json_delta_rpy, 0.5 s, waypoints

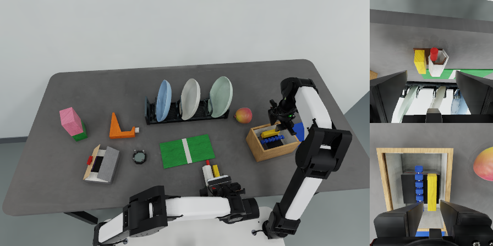R 369 -372 123, 0 0 -100, 98 21 0, 28. L 158 -105 59, 69 6 -72, -11 99 -2, 73. Camera -85 25 878, 55 -3 -83, -6 -100 -1

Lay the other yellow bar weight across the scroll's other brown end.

{"right": {"position": {"x": 0.0, "y": -0.1, "z": 0.0}, "rotation": {"roll": 0.0, "pitch": 0.1, "yaw": -0.1}}, "left": {"position": {"x": 2.0, "y": 4.3, "z": 0.6}, "rotation": {"roll": 1.6, "pitch": -1.6, "yaw": 0.0}, "grip": 0.83}}
